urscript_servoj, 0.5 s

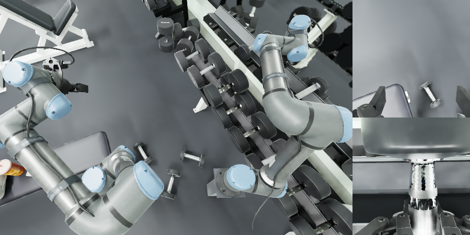R joints -102 -110 -74 -76 77 51, 621 -676 812, 11 -25 -96, -90 -43 1, 29. L joints -44 -54 -111 -85 71 40, 372 418 921, 46 -1 -89, 3 -100 2, 87. Camera -123 -35 1574, 47 -1 -88, -2 -100 0
servoj([-1.7810, -1.9147, -1.2973, -1.3311, 1.3478, 0.8867]) # right
rq_move(169) # right
servoj([-0.7686, -0.9433, -1.9382, -1.4874, 1.2361, 0.6913]) # left
rq_move(0) # left

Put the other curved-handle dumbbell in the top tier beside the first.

servoj([-1.7810, -1.9184, -1.2980, -1.3289, 1.3475, 0.8867]) # right
rq_move(255) # right
